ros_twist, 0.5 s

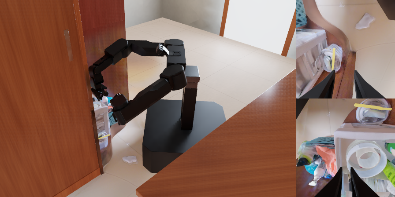R 619 35 313, -1 -2 -100, 69 73 -2, 14. L 469 175 229, 20 -6 -98, -71 68 -18, 33. Base. Camera 168 1504 1344, 6 -82 -56, -100 -8 0

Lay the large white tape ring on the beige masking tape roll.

right_twist: {linear: {x: -0.051, y: -0.079, z: 0.045}, angular: {x: 0.03, y: 0.00, z: 0.00}}
right_gripper: {position: 0.045}
left_twist: {linear: {x: 0.000, y: 0.000, z: 0.000}, angular: {x: 0.00, y: 0.00, z: 0.00}}
left_gripper: {position: 0.034}
cmd_vel: {linear: {x: 0.000, y: 0.000}, angular: {z: 0.000}}
